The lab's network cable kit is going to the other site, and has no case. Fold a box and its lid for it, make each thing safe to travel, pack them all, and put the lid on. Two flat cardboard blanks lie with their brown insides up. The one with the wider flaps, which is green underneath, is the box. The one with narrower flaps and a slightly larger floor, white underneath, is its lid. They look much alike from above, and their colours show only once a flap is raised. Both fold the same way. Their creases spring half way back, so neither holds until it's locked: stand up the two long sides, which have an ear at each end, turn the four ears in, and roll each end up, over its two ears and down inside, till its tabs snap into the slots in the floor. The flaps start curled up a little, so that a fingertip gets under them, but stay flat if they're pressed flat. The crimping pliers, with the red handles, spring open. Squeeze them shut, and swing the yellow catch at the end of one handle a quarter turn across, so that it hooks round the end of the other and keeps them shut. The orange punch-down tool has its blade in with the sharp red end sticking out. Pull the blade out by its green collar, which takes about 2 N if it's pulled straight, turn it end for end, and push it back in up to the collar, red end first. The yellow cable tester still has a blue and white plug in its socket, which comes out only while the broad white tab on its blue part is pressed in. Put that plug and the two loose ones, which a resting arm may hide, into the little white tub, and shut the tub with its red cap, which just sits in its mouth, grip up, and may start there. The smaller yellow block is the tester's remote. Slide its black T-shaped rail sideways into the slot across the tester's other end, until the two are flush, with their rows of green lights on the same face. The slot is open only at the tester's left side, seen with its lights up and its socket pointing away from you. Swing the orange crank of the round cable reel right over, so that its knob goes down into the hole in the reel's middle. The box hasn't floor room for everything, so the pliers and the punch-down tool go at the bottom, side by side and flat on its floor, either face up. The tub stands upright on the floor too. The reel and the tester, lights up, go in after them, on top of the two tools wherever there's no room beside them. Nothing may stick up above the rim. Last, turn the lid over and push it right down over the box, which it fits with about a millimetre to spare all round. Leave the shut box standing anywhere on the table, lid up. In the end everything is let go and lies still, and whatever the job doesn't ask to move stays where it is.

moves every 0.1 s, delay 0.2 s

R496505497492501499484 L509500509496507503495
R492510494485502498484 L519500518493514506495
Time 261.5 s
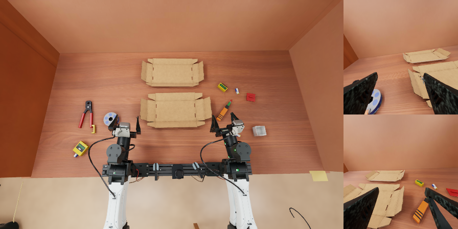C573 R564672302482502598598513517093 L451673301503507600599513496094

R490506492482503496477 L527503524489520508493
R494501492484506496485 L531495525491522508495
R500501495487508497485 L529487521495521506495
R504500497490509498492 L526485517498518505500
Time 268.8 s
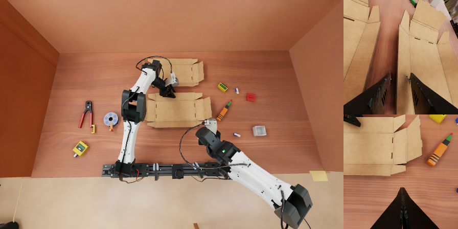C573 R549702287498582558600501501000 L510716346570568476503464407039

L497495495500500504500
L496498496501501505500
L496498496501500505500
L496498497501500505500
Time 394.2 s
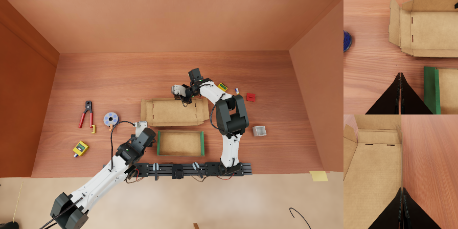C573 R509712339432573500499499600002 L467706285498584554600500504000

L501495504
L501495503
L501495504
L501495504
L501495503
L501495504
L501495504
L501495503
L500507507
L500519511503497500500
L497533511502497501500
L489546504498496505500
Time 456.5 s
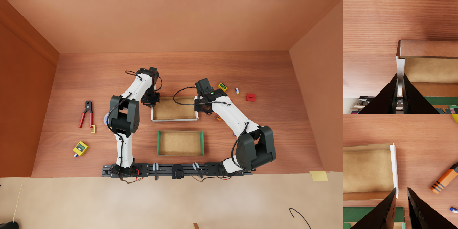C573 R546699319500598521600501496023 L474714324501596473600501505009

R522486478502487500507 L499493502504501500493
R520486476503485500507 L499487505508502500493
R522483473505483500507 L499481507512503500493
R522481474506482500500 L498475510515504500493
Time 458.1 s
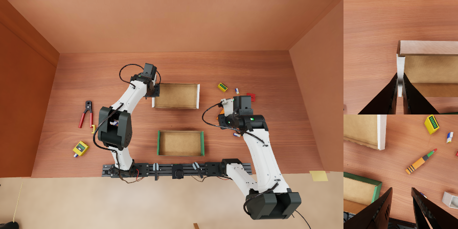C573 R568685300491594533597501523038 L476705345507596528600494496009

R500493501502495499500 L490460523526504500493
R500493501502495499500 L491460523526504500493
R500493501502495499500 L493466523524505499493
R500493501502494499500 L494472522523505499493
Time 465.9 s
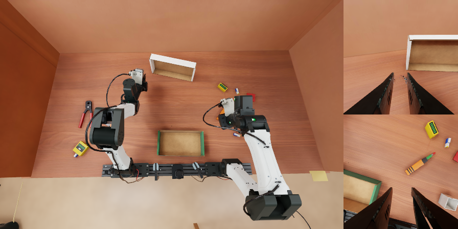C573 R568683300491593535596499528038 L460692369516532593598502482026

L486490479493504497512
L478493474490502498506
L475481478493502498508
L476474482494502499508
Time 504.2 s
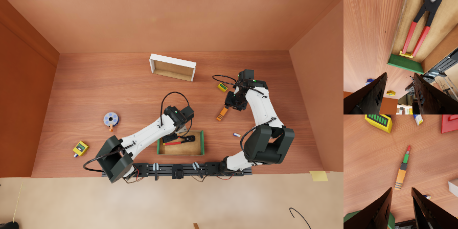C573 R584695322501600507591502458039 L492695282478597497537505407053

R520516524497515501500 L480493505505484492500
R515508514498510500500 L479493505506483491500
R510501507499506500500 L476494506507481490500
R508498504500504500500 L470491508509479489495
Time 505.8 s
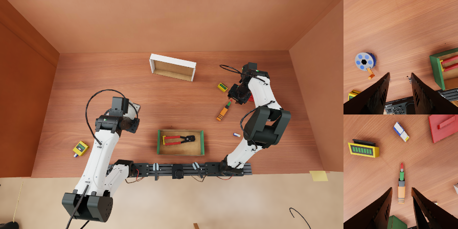C573 R591701332501600502579500439039 L453687295504596527596504471042

L495497502505497495500
L495497502505497495500
L496497501504497496500
L499496500503499497500
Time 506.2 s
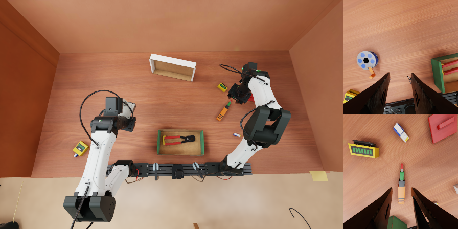C573 R591701332501600502579500439039 L451686296505595529597502476042

L502495500503500498500
L502495500503500498500
L502495500503500498500
L502495500503500498500
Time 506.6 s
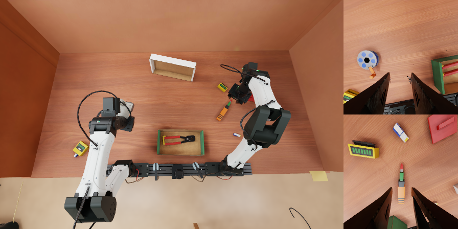C573 R591701332501600502579500439039 L450686296506595530598501478042

L502495500503500498500
L502495500503500498500
L501496500
L501499500
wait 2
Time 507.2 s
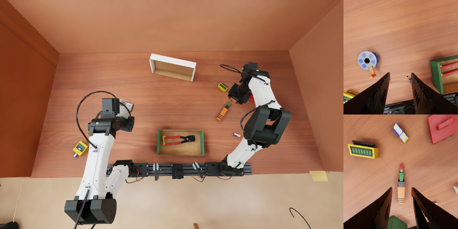C573 R591701332501600502579500439039 L450685296507594532598500478042

hold
R499515495
R498528491498501501500
R497535484496501501500
R497534485496501501500
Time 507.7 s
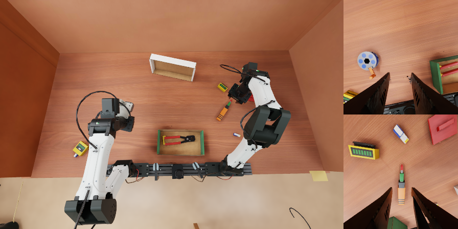C573 R591704332501600503579501439039 L450685297507594533598500478042

R497531489497501501500
R498522492
R498520492
R498519493
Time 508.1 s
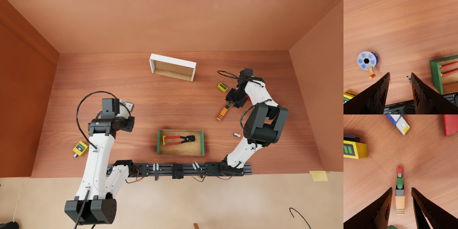C573 R591711330501600501579500438039 L450685296507594533598500478042

R498520493
R497518492
R499508497499500500500
R500500503501500500500
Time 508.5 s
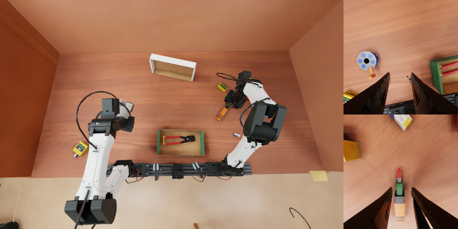C573 R591716330501600500579500438039 L450685296507594533598500478042

R500499504
R500499503
hold
hold
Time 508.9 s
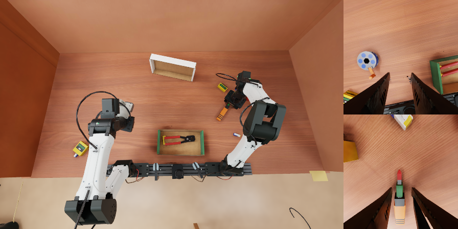C573 R591716331501600501579500438039 L450685296507594533598500478042

hold
R500500501501500500460
R500500501501500500460
R499500501501500500484
R499500501500500500489
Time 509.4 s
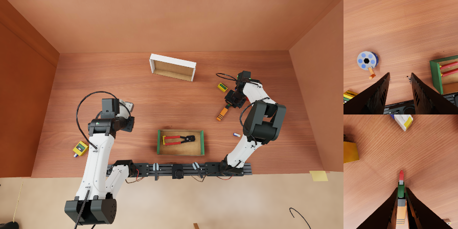C573 R591716331501600501579500438011 L450685296507594533598500478042

R500500501500500500489
R500500501501500500489
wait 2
R498488501 L505501502502503499500
R497477501502500500490 L511502504505506497500
R497466503504500500490 L516504504506509495500
R496457505506500499490 L519504503506512494500
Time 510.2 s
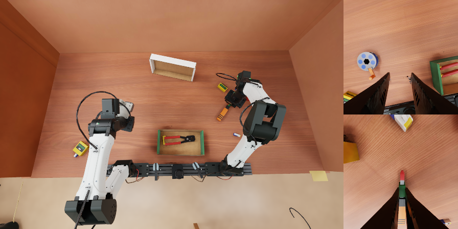C573 R591716331501600500579499438011 L451685297508594534598500478042

R487450508507501501490 L521504504507514494500
R478448508506502502490 L523503505508515494500
R471450507505502503490 L525503505508516494500
R473462507505501503490 L521502502505513495500
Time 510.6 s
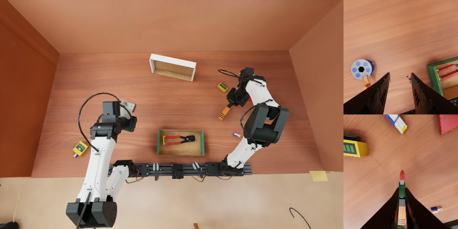C573 R591707330501600499578499437011 L455686300516589542596496471042

R466471506505503504490 L522502502505514495500
R458477503503505505490 L523501504508515495500
R450478501502506506490 L525502504509516494500
R447484503502507506490 L526504503508516494500
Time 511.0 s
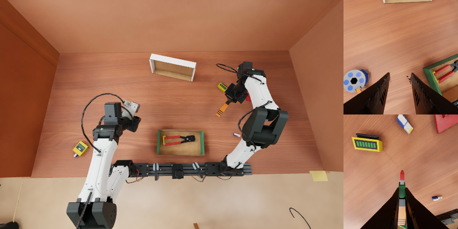C573 R584699331500600499576499435011 L460687302525585547592493462042

R448491502500508506490 L527505503507516493500
R447496500498508506490 L527506503507516493500
R461497499498506505490 L521505499504513495500
R460500498497507505490 L522508499503514495500
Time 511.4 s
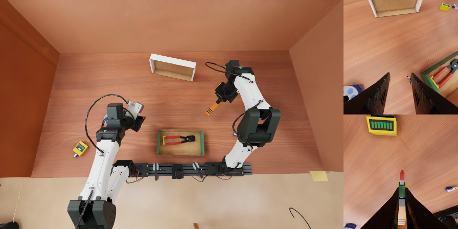C573 R570697331497600498573501431011 L466688305537577553587493450042

R457501497497507505490 L524508502505514495500
R449500498497507505490 L526511502505516494500
R445500498497507506490 L527510500505516494500
R446500497497509506490 L527509500506516493500
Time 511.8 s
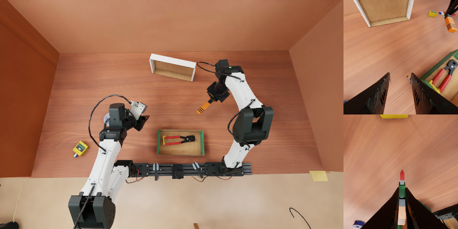C573 R559698331495600496569501427011 L471689308546570554581492442042

R447500496496509506490 L528507500507516493500
R447500496496509505490 L528507499507517493500
R446500496496509505490 L528508499507517493500
R447500495496509505490 L527508498507517493500
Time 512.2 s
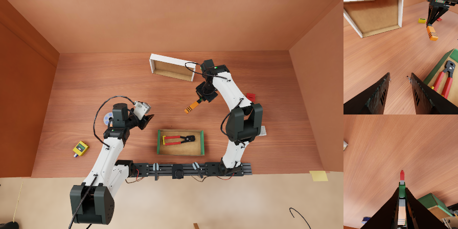C573 R542698332491599495563501422011 L478690311559559555571494430042

R462499495496507505490 L521507495503513496500
R466498494496506505490 L519507494502512496500
R468498495496505504490 L518505497504511496500
R466498495497504504490 L518507497503511496500
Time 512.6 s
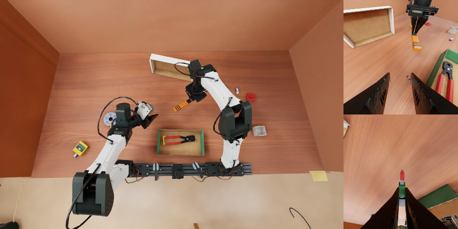C573 R531699332489599494558501419011 L483691312567552553564496423042

R467499493497503504490 L517507496502510497500
R472499493497503504490 L515506496502509498500
R476499494497503503490 L514506496502508498500
R478499494497502503490 L512506495501508499500
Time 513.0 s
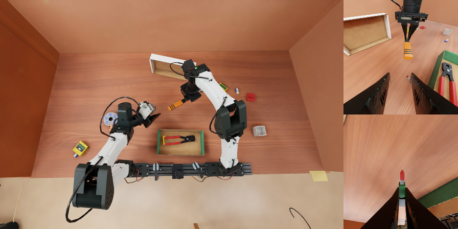C573 R524699332487599493555501416011 L487691313573546551559497419042

R485498495498501502490 L510504496500506499500
R491498496 L507500497501504500500
R496498498499501501490 L506497499502503500500
R498498499 L506496499502503500500
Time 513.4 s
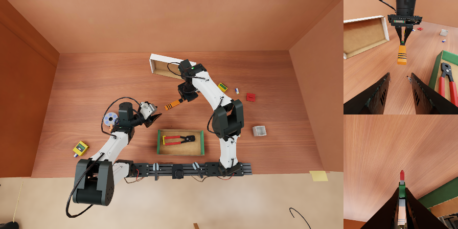C573 R521700332486599493552501415011 L488691313575544550556498417042

R498498499 L506496499502503500500
R496499498 L506496499502503500500
R496499497 L506496499502503500500
R496499497 L506496499502503500500
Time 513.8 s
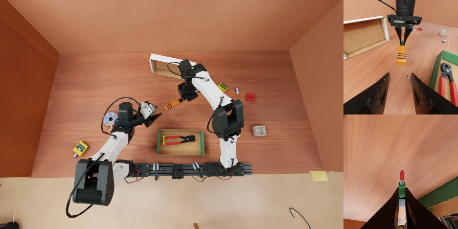C573 R521699333486599493552501414011 L488691313575543550556498417042

R496499497 L505496500
R496499497 L503496500
R496499497 L502496501
R496499497 L501496501
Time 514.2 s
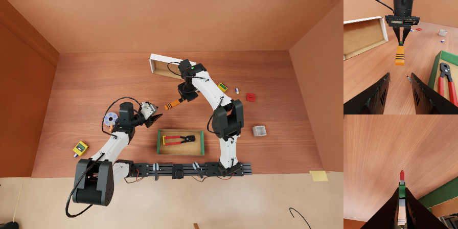C573 R521699333486599493552501414011 L489691313576543549555498416042

R496499497 L501496502
R497499498 L501496502
R497499498 L501497502
R497499498 L501497502
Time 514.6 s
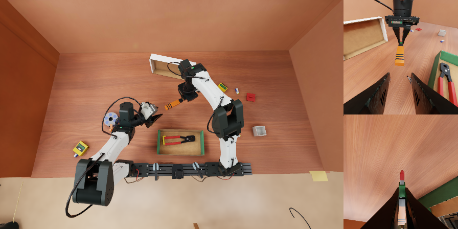C573 R521699332486599493552501414011 L489691313576543548554498416042

R497499498 L501497502
R498499498 L501497502
R498499499 L501497502
R498499499 L501497502
R498499499 L501497502
R498499499 L501497502
R498499499 L501497502
L500497502
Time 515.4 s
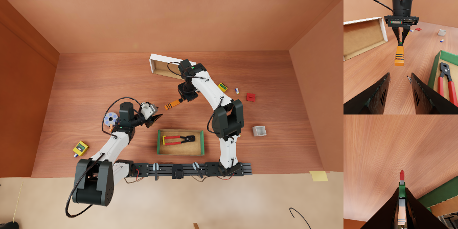C573 R521699332486599492551501414011 L490691313576543548554499416042

L500498501
hold
hold
hold
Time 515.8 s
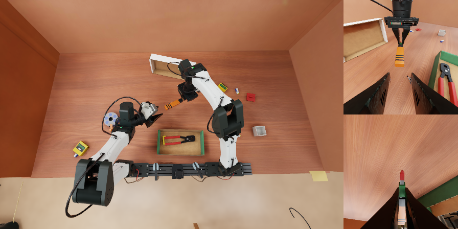C573 R520699332486599492551501414011 L490690313576543548554499416042

L509502511
L517503519499500501500
L519509523497499501500
L513513521495496502500
L510515516495495501500
L508514513495495501500
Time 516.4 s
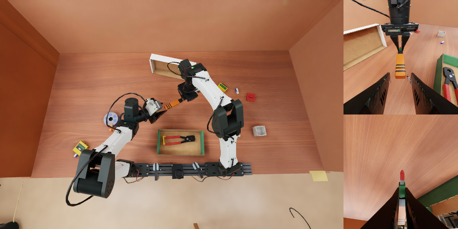C573 R520699332485599492551501414011 L496689318578541547550503413042

L506515510495496501500
L504515509495496501500
L504513508496496501500
L502512506495496501500
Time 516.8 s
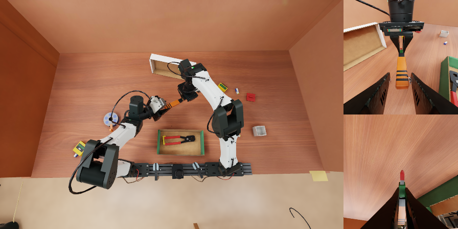C573 R520699332485599492551501414011 L500691322578541547550503414042

L499511502495496501500
L497510498496497500500
L496510495496497500500
L496511495495497500500
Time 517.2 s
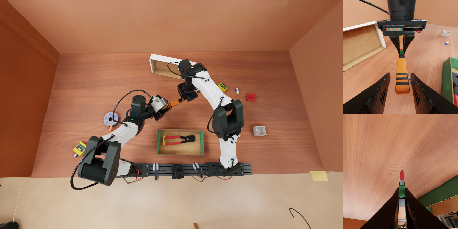C573 R520699332485599492551501414011 L501692322578542547551503414042

L496512494494498501500
L496512494495498501500
L496512494495498501500
L496512494495498501500
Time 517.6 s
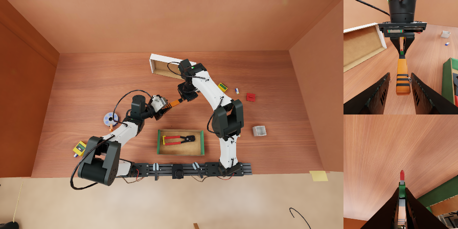C573 R520699332485599492551501414011 L501691322578541547551503414042

L496512494495498501500
L496512494495498501500
L496512494495498501500
L496511495495498501500
L497509497496498501500
L497505499
L498504499
L498504499
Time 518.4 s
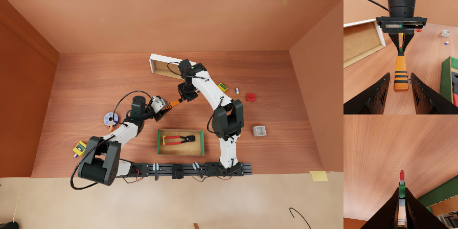C573 R520699332485599492551501414011 L501693321577543547552500414042

L498504499
L498504499
L498504499
L498504499
L498504499
L499502499
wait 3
